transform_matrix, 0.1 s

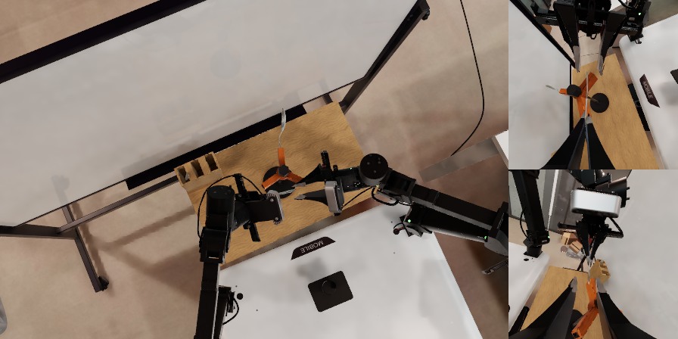R 192 0 250, 18 98 -14, 88 -9 47, 31. L 210 84 237, 17 -74 -65, -93 9 -35, 4. Camera 99 162 1473, 15 -6 -99, -37 -93 0
right matrix: -0.444 0.879 0.176 0.192 0.202 -0.093 0.975 0.000 0.873 0.468 -0.136 0.250; gripper: 0.031
left matrix: -0.320 -0.932 0.170 0.210 -0.665 0.094 -0.741 0.084 0.675 -0.350 -0.650 0.237; gripper: 0.004

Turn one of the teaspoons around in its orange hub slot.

right matrix: -0.433 0.882 0.188 0.196 0.207 -0.106 0.973 0.012 0.878 0.460 -0.136 0.250; gripper: 0.030
left matrix: -0.319 -0.932 0.170 0.210 -0.665 0.093 -0.741 0.084 0.675 -0.350 -0.650 0.237; gripper: 0.000
